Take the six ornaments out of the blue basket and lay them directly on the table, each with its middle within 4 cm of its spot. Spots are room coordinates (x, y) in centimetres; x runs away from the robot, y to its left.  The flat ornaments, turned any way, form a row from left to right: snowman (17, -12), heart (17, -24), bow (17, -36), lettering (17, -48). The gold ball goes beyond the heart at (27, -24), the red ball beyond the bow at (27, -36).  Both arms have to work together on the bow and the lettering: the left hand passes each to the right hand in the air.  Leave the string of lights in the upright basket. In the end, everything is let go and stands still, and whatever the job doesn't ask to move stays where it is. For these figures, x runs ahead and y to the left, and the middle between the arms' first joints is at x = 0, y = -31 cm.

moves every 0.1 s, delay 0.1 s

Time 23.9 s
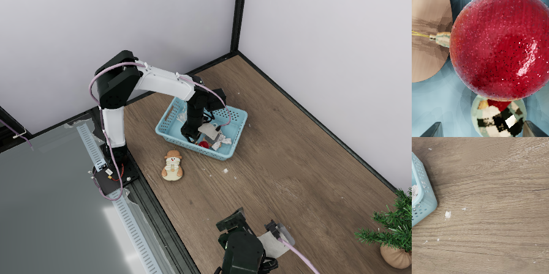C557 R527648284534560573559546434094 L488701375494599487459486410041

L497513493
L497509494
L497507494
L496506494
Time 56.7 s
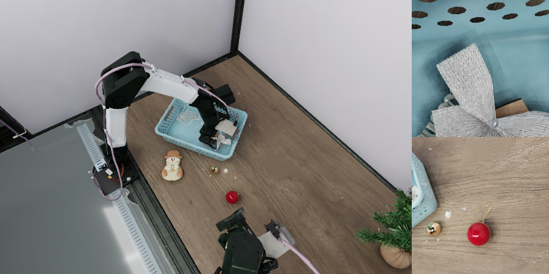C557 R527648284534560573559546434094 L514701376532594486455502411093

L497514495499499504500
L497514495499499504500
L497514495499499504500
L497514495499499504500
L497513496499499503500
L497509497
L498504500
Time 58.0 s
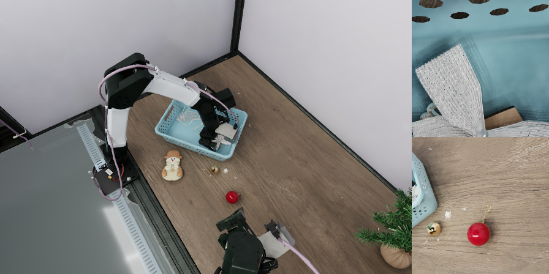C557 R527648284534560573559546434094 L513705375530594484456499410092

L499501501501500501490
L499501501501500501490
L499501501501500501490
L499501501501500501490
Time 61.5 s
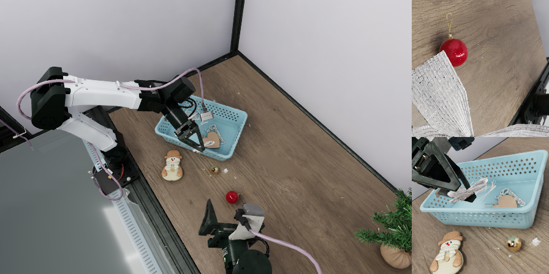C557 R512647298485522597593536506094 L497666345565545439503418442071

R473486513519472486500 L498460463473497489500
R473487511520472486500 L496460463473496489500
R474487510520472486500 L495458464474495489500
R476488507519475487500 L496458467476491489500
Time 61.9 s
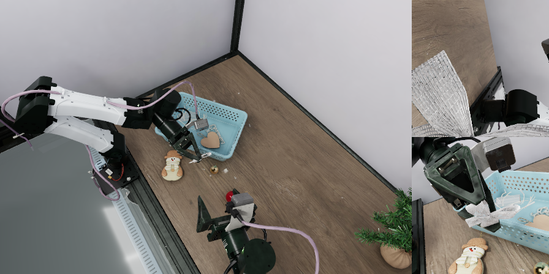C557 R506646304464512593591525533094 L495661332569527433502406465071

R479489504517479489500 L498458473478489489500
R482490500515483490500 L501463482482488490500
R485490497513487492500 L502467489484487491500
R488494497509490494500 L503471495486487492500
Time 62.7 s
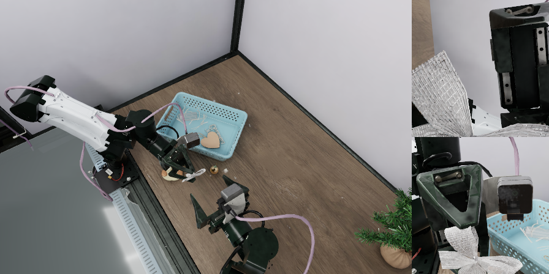C557 R500643307445501583583507555094 L492653316576506436501400492071

R495502498501496498500 L500480502494493491500
R496502498501497499500 L499481501494494491500
R496502498 L498480497493495491500
R496502498 L498480500494495492500
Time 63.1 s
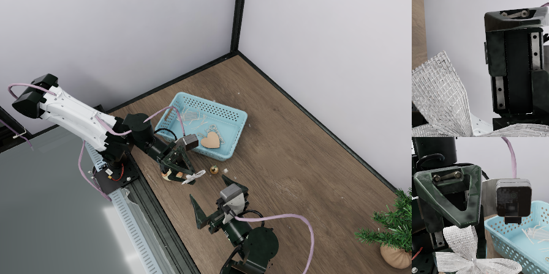C557 R500643307444501583583506556094 L492652315579503439501400496071

R496503498 L499481503495496492500
R496503498 L500483506497496492500
R496504498 L500483505497497492500
R496504498 L499484505498497492500
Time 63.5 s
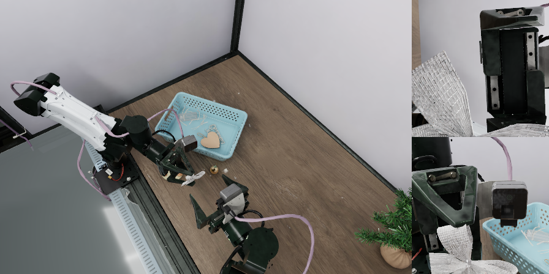C557 R500642307444500583583505556094 L492651314580501440501400499071

R496504498 L499484504498498492500
R496504497 L498485504498498492500
R496504497 L498485503498499492500
R496504498 L498485503498499492500
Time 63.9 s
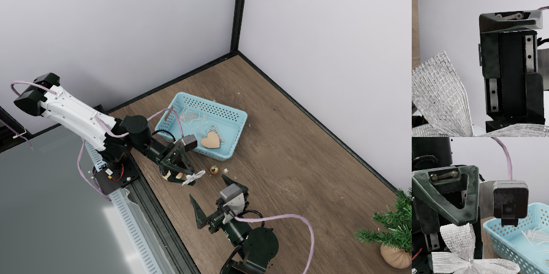C557 R500642307443500582582505556094 L492651314581501441501400499071

R497504498 L498485503498499493500
R497504498 L498485503498499493500
R497504498 L498486503498499493500
R497504498 L498486503498499493500
R497504498 L498485503498499493500
R498504498 L498485503498499493500
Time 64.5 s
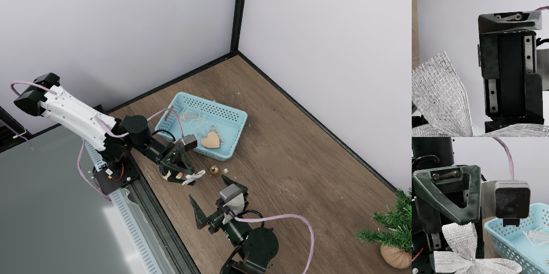C557 R500642307443500582582505557094 L492651314581501441500400499071

R498504499 L498486503498499493500
R498504499 L498486503498499493500
R498504499 L498485503498499493500
R498504499 L498486503499499493500
R498504499 L498485503499499492500
R498504499 L498486503499499493500
R498504499 L498485503498499493500
R498504499 L498485503498499493500
R498504499 L498486503498499493500
R498502499 L498486503498499493500
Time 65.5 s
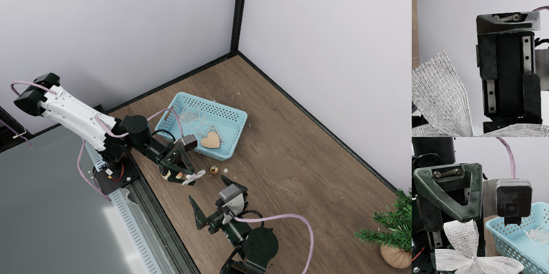C557 R499643307442500582582505557094 L492651314581501441500400499071

L498486503499499493500
L498485503499499492500
L498485503499499493500
R494506505501500502500 L499493501499499496500
R490512511502500504500 L500500500500500500500
R488518518502501505500
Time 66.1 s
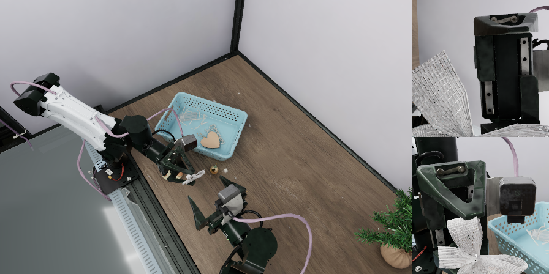C557 R498644307441500580580506559094 L492651314581501441501400499071

R491514522503504506500
R496504521506506505500 L499495501
R498497518507507504500 L499491501499500496500
R500493515507506503500 L499491501499500496500
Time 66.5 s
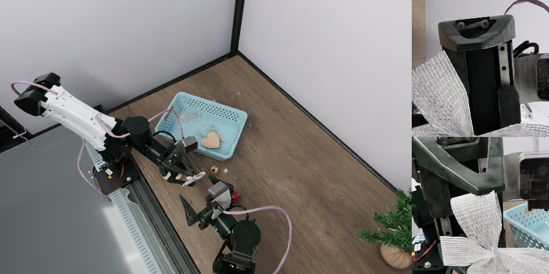C557 R492653311438500579578511561094 L492653314581504441504400498071

R501493513506506502500 L499491501499500496500
R503493511504505502500 L499491501499500496500
R503495510503505502500 L499491501499500496500
R502496510502505502500 L499491501499500496500
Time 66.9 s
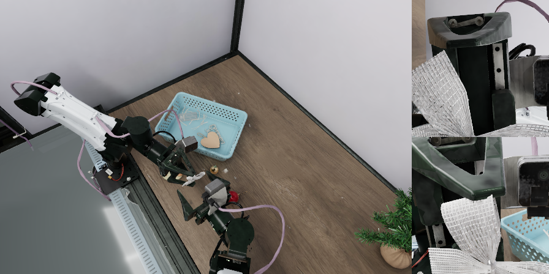C557 R490654314439497579579509561094 L492653314581504441504400498071

R501497510502504502500 L499491500499500496500
R501498511501504502500 L499492500499500496500
R503496510501504502500 L499493500499500497500
R504494508502504501500 L500494500
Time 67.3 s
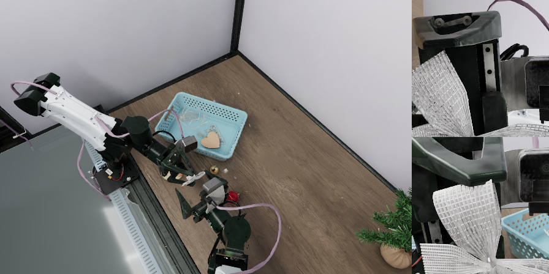C557 R489656316440497580579509560094 L492652314581503441503400499071

R505491506502504501500 L500494500
R505491506503504501500 L500494500
R505491506502504501500 L500495500
R505491505502503501500 L500494500
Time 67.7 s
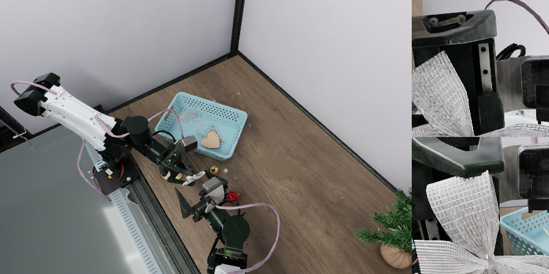C557 R489656316440497580580509560094 L492652314581503441503400499071

R505492505502503501500 L500495500
R505492505502503501500 L500494500
R505492505502503501500 L500495500
R505492505502503501500 L500495500
R505492505502503501500 L500495500
R504493505501503501500 L500495500
R504493505501503501500 L500494500
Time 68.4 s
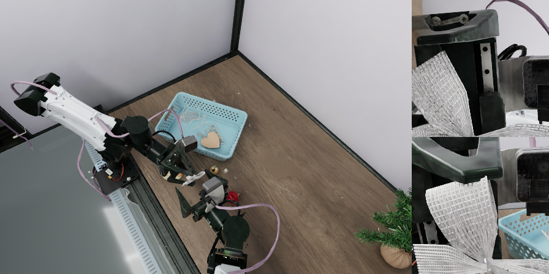C557 R489655317441496581580509559094 L492652314581503441503400499071

R503494504 L500495500
R502494503 L500496500
R501494503 L500496500
R501494502 L500497500
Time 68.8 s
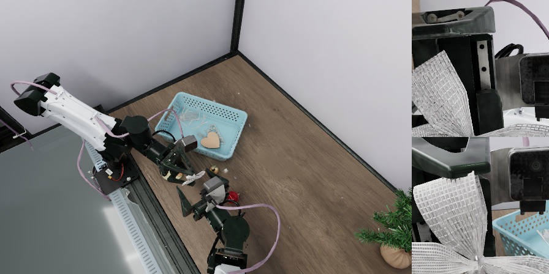C557 R490655317443496582581509558094 L492651314581502441502400499071

R501494502 L500497500
R500494502 L500497500
R500494502 L500497500
R500494502 L500497500
R500494502 L500498500
R500494502 L500498500
R500494502
R500495502
R500497501
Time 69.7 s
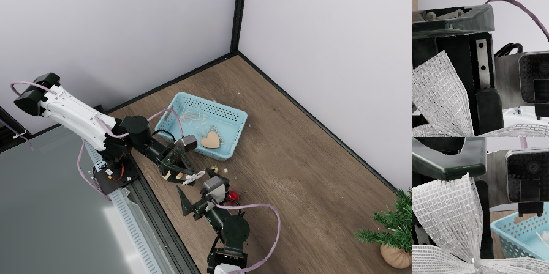C557 R490654318443495582581509557094 L492651314581501441501400499071

hold
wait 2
R500500500500500500495
R500500500500500500495
R500500500500500500490
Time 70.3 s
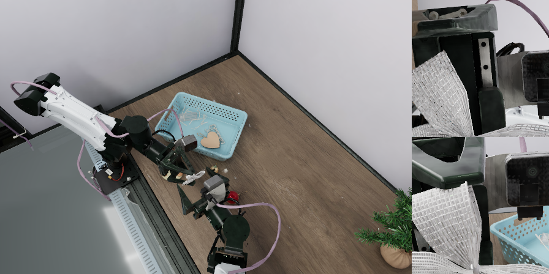C557 R490654318443495582581509557091 L492651314581501441501400499071

R500500500500500500490
R500500500500500500490
R500500500500500500490
R500500500500500500490
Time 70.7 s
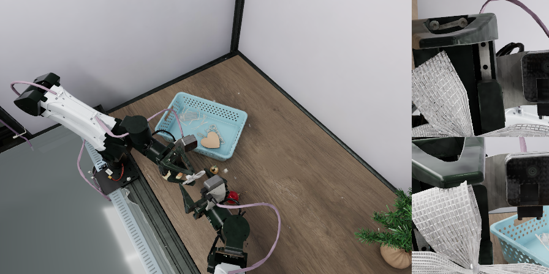C557 R490654318443495582581509557078 L492651314581501441501400499071

R500500500500500500490
R500500500500500500490
R500500500500500500490
R500500500500500500495
